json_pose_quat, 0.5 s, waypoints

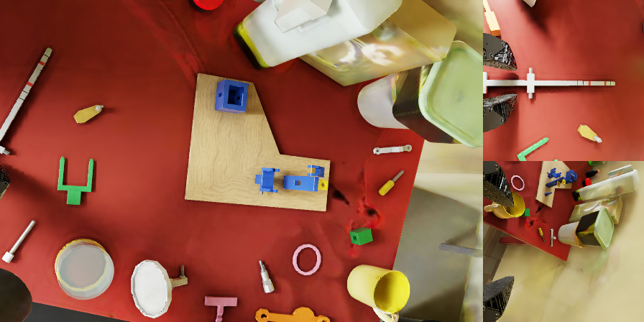R 273 -443 312, 75 31 -59, 39 -92 2, 92. L 351 403 16, 49 -8 -87, -17 -98 0, 33. Camera 366 336 868, 12 -35 -93, 28 -89 37
{"right": {"position": [0.273, -0.443, 0.312], "rotation": [0.083, -0.872, -0.184, -0.446], "gripper": 0.092}, "left": {"position": [0.351, 0.403, 0.016], "rotation": [0.021, 0.963, -0.085, 0.257], "gripper": 0.033}}

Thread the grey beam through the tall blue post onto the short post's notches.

{"left": {"position": [0.352, 0.403, 0.020], "rotation": [0.022, 0.962, -0.084, 0.257], "gripper": 0.000}}
